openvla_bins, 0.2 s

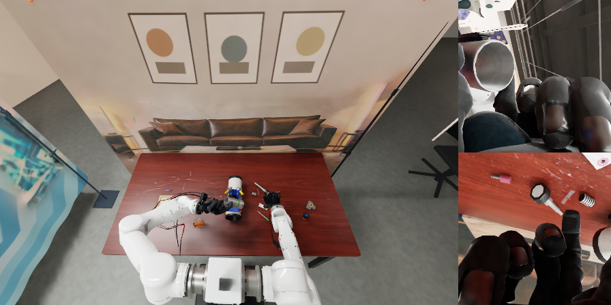R 244 336 1257, -33 51 79, -29 74 -60, 32, tips -55 -133 168, -27 -170 163, -30 -151 102, -14 -149 95, -3 -130 70. L -6 264 1056, 82 -36 44, 51 13 -85, 45, tips -35 128 204, -17 174 194, -1 133 118, 2 131 100, 14 126 83. Camera 1282, -2 -63 -77

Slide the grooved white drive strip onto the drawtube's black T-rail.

127 133 141 129 136 137 90 128 128 128 128 128 128 128 128 128 128 128 128 128 128 128 128 128 128 128 128 128 103 128 128 128 128 128 128 128 128 128 128 128 128 128 128 128
